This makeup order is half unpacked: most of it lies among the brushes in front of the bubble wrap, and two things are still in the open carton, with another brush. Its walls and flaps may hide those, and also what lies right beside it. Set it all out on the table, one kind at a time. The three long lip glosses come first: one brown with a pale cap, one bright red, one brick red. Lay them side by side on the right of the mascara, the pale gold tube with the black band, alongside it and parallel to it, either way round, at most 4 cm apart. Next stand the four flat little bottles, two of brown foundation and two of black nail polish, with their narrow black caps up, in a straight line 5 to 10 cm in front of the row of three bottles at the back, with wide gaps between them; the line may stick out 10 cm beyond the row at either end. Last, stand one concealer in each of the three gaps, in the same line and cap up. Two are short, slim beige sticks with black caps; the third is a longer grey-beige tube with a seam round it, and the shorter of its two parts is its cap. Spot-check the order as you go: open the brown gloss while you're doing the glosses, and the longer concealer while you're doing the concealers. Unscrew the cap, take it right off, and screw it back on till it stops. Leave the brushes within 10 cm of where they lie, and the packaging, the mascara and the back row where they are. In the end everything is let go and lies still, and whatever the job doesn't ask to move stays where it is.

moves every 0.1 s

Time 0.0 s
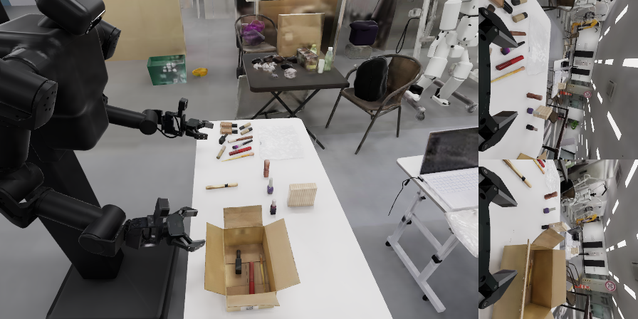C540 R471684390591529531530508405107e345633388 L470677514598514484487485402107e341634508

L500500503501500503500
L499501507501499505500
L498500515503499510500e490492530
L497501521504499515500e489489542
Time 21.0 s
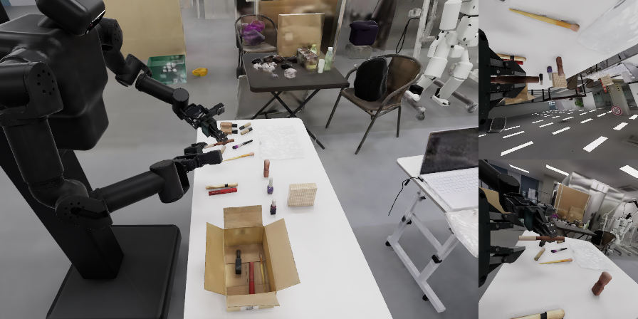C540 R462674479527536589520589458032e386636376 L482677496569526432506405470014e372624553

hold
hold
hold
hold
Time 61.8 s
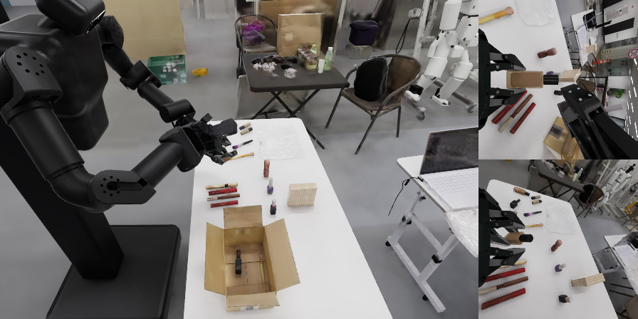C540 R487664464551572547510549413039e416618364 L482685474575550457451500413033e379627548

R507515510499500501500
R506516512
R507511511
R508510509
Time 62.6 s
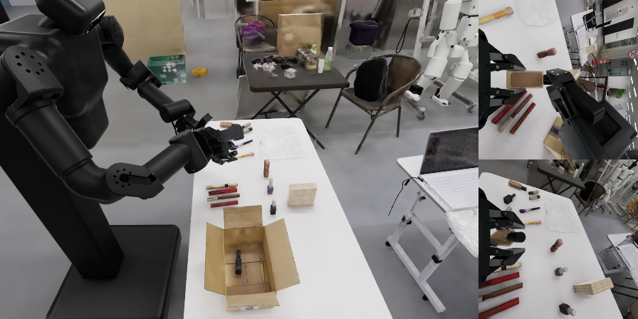C540 R492673469550573546509549413039e419619372 L482685474575550458451500413033e379627548

R502501503
R501500502500499500461
R500499502500499500461
R500499501500499500474
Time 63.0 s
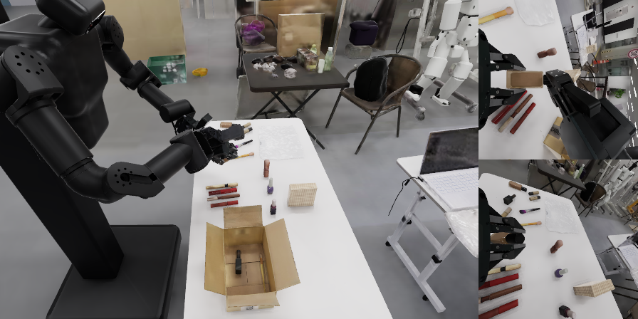C540 R492673470550573547509549413021e419619372 L482685474575550457451500413033e379627548

R500500500500500500479
R500500500500500500479
R500500500500500500479
L500500500500500500515
L500500500500500500515
L500500500500500500513
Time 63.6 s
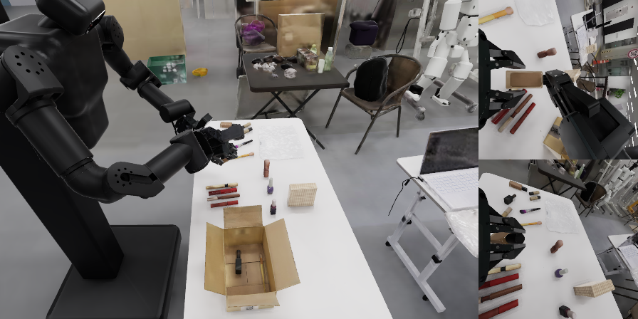C540 R492673470550573547510549413021e419619372 L482685474575550457451500413044e379627548

L500500500500500500505
hold
hold
hold
L495497503
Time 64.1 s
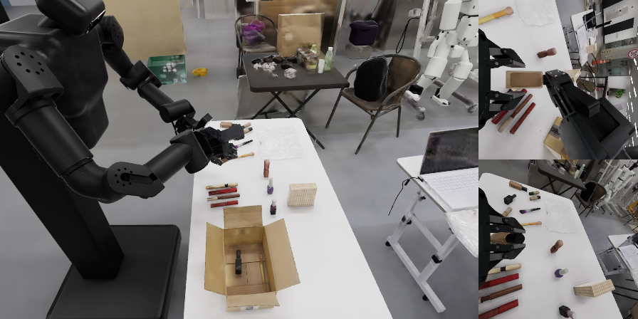C540 R492673470550573547510549413021e419619372 L482685474575550457451500413047e379627549

L490494506
L484491512
L481489515
R502501495498501498490 L484493523501499502500
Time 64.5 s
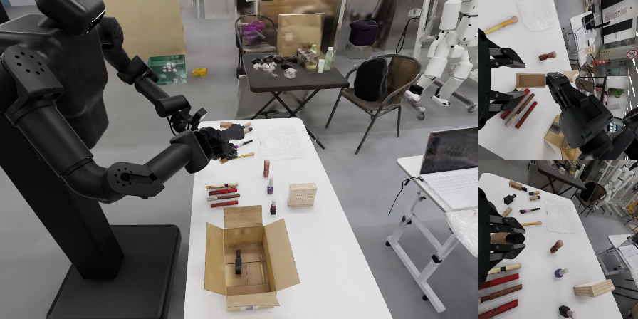C540 R492673469551573546509548413021e419619372 L476681479575550458451500413047e375622554

R504502489497503497490 L487498530502498504500
R505504479494506495490 L494503535502496505500
R506506471492508493490 L498506535502496506500
R506508468492508493490 L500507535503496506500
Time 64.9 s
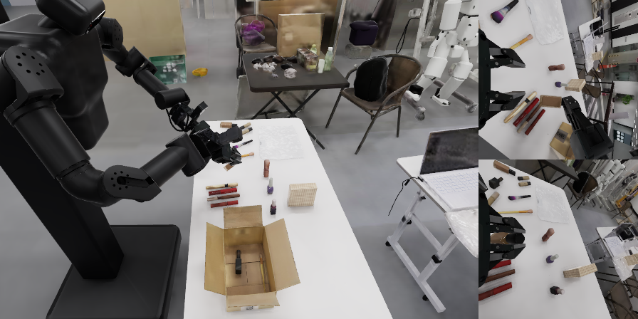C540 R496674459562571534505539408021e417620370 L474682492573557463456498410047e373616561

R506509468492508493490 L501506536503496506500
R506508468491509492490e486508496 L501507536502496506500
R506508468491509493490e486509497 L501507537502496505500e496490508
R506508469492509493490 L500507536502496505500e496491507
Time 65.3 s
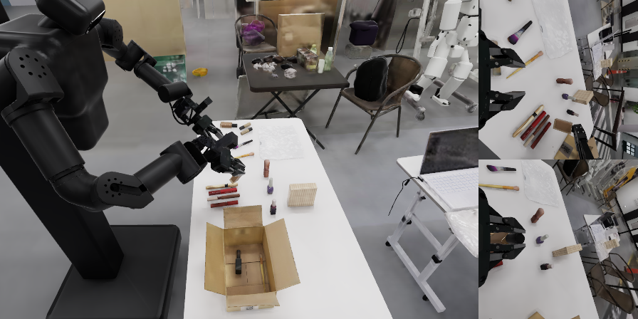C540 R500676446573566516497527404021e413622368 L475684506571563468461497408047e372611565

R508508467492509493490 L500507536502496506500
R506509467491509493490 L501507536503496506500
R507509467491509493490 L501507536503496506500
R506509468492508493490 L500507535502496506500
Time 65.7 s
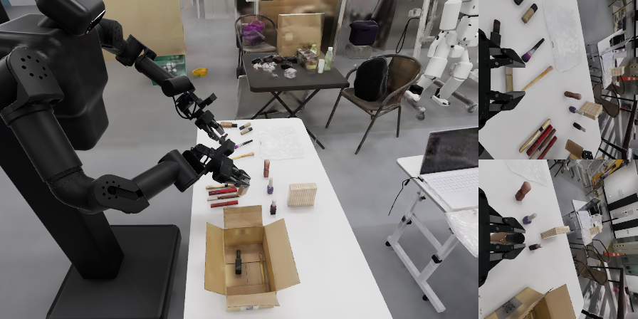C540 R505678432582557498486516402021e410624367 L475687520567570474467496406047e372607568

R507509467491509493490 L501506536502496506500
R506510467491509493490 L501506536502496506500
R507509469491509493490 L501506536503496505500
R506509470491509493490 L502505536503496505500
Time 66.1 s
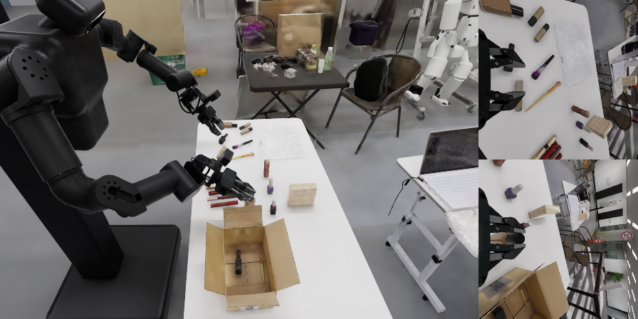C540 R509680417587545479474505404021e409625369 L475690534562576479472497404047e374603571

R507509471492508493490e492509513 L502505536502496506500
R504513478494506495490e492509514 L503505537502496505500
R501518485497505498490 L503504536502495505500
R500518495 L501505535502495506500
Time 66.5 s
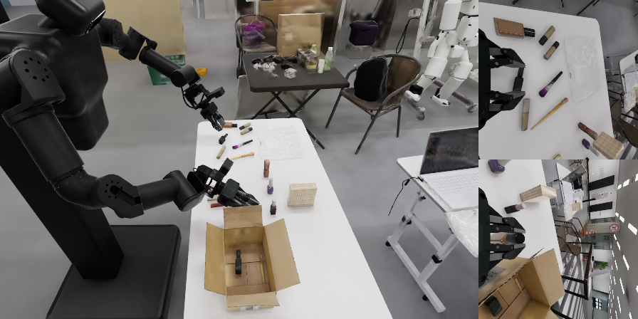C540 R511685409587537469466500406021e407628374 L475693548556582485478497402047e376601572

R499516500 L503504535502496505500
R498513501 L503504536502496505500
R498510501 L502504536502496505500
R499506501 L502505535502496505500e507504497
